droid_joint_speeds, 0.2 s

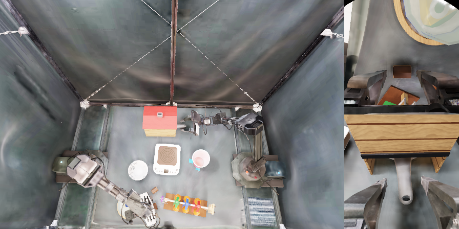R joints -53 28 34 111 52 -150, 271 -72 38, 0 91 -41, 100 0 -1, 50. L joints -32 22 12 9 52 120, -212 88 25, 6 -12 -99, 93 37 1, 56. Camera -226 7 1233, 43 -1 -90, 2 -100 2

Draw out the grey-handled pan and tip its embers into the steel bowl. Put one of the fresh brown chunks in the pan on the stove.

[0.01, 0.01, 0.00, 0.02, 0.00, -0.01, 0.27, 0.00, 0.04, 0.02, 0.01, -0.06, -0.01, 0.18]
